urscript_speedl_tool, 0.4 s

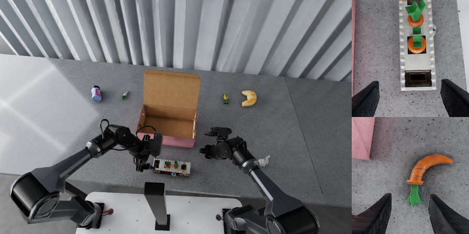R 177 780 339, -15 94 31, 99 15 3, 41. L -70 749 297, 46 89 1, -13 7 -99, 69. Camera 834, 2 83 56, 100 -3 0

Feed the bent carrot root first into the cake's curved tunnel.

speedl(in_tool([0.000, 0.000, 0.000, 0.00, 0.00, 0.00]), a=5) # right
rq_move(153) # right
speedl(in_tool([0.001, -0.002, 0.000, 0.00, 0.00, 0.01]), a=5) # left
rq_move(76) # left
